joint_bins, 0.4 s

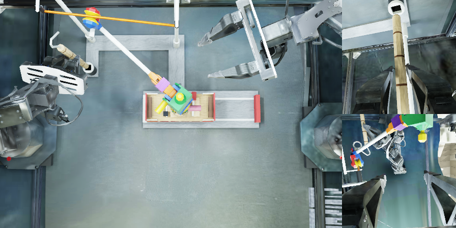R joints -45 -10 17 -112 -60 -83, 147 -57 342, -26 88 -39, -96 -27 3, 57. L joints 18 -32 53 46 54 97, 202 273 168, 65 -14 -74, 21 98 0, 15. Camera -3 4 857, 8 2 -100, 1 -100 -2

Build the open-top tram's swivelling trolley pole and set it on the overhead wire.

128 128 128 128 128 128 253 128 127 128 128 128 129 0
